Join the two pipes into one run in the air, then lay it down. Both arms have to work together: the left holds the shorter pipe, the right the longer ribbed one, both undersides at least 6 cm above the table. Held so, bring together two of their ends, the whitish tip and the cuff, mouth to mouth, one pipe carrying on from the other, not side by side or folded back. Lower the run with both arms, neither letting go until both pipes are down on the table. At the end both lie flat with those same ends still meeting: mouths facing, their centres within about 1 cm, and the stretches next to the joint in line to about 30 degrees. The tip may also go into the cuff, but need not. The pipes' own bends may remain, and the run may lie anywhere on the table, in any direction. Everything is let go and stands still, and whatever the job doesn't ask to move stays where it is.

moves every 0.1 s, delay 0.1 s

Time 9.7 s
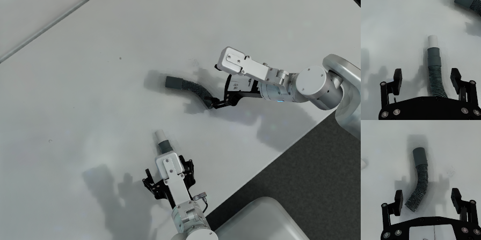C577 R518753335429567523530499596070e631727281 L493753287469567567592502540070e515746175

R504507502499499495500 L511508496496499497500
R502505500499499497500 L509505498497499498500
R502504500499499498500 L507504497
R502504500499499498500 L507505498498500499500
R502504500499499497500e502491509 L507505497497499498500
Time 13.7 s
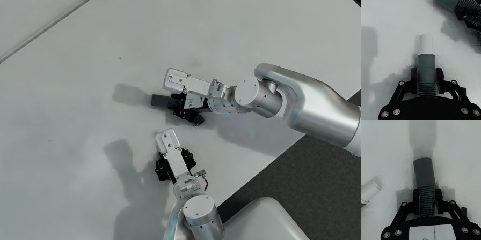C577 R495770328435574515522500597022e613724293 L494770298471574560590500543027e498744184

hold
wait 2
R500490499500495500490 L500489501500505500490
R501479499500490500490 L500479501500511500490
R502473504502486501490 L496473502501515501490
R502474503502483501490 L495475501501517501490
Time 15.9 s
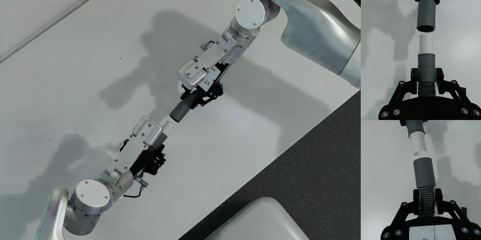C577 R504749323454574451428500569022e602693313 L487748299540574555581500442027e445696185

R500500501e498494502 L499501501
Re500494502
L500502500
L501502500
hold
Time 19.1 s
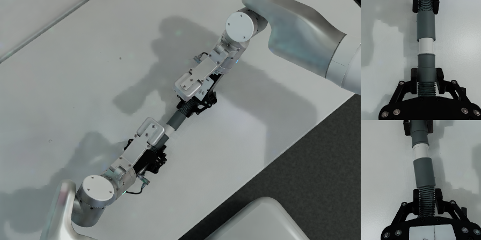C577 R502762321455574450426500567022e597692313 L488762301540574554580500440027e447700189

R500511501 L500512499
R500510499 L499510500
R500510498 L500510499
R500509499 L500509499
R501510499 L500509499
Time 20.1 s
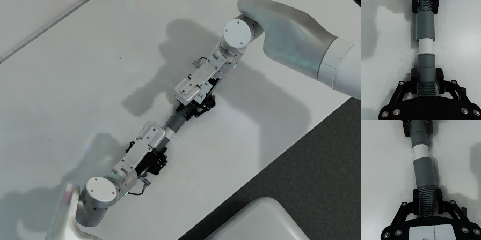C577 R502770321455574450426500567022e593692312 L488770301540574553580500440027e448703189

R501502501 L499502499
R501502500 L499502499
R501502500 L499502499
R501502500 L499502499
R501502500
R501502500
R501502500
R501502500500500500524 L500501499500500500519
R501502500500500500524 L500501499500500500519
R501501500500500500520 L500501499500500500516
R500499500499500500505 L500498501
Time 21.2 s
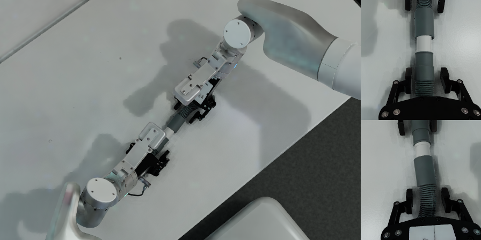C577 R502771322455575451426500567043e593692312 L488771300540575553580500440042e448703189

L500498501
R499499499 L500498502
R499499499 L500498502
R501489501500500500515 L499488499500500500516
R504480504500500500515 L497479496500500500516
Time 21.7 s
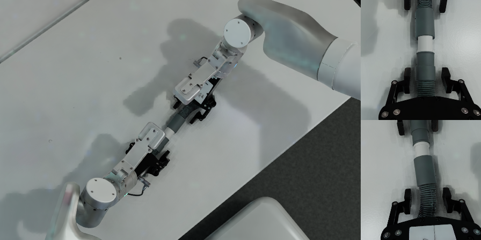C577 R503770321455574450426501567048e593692312 L488770300540575553580500440047e448702189

R508468512501500501519 L492468491501500500520
R512462516501501501511 L488463486501500500512
R515460520500501500507 L484461482500500500507
R516461521 L483462481
R514468521 L484468483
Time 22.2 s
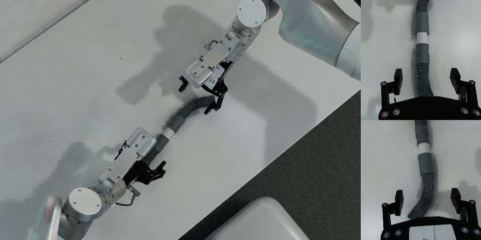C577 R508755327456574450426501567069e599685314 L483755293541575553580499440069e445696181

R513473519e506480502 L486473485
R507485511e503485502 L493485491
R504495507 L497494498
R501499502
hold
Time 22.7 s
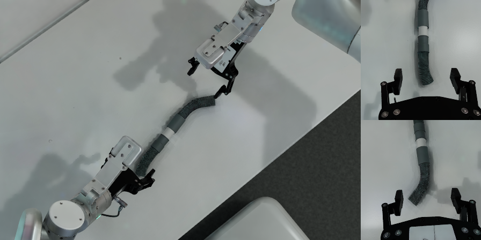C577 R512747332455574450426501567070e601679315 L479746289540574553580500440069e443691175

hold
hold
hold
hold
hold
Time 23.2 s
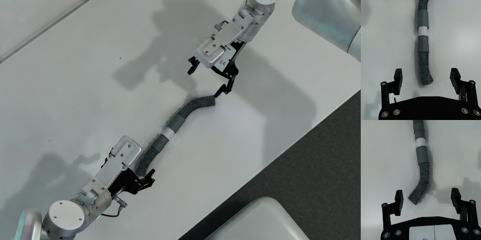C577 R512746333455574450426501567070e601679315 L479746289540574553580500440069e443691175

hold
hold
hold
hold
hold
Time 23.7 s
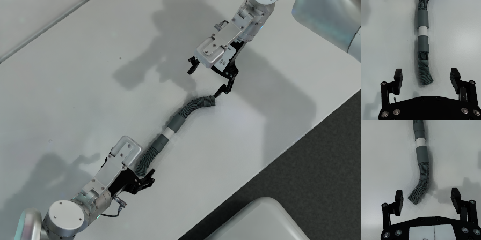C577 R512746333455574450426501567070e601679315 L479746289540574553580500440069e443691175

hold
hold
hold
hold
hold
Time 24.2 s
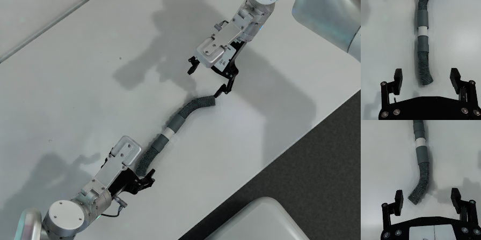C577 R512746333455574450426501567070e601679315 L479746289540574553580500440069e443691175

done
